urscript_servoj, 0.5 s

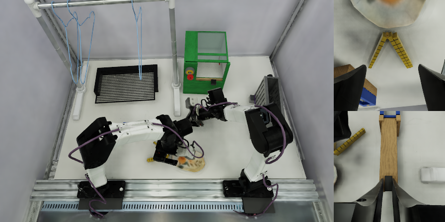R joints 20 101 48 -1 -62 -50, 288 -57 71, -4 93 -37, 100 4 -2, 12. L joints -62 104 71 -57 1 41, 156 49 55, -3 -2 -100, -97 25 3, 87. Camera -174 -13 980, 50 4 -87, 0 -100 -4
servoj([0.3483, 1.7592, 0.8360, -0.0135, -1.0782, -0.8657]) # right
rq_move(221) # right
servoj([-1.0885, 1.8230, 1.2408, -0.9973, 0.0228, 0.7200]) # left
rq_move(2) # left

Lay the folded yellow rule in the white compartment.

rq_move(255) # right
servoj([-1.0931, 1.8556, 1.1492, -0.8650, 0.0131, 0.7222]) # left
rq_move(0) # left
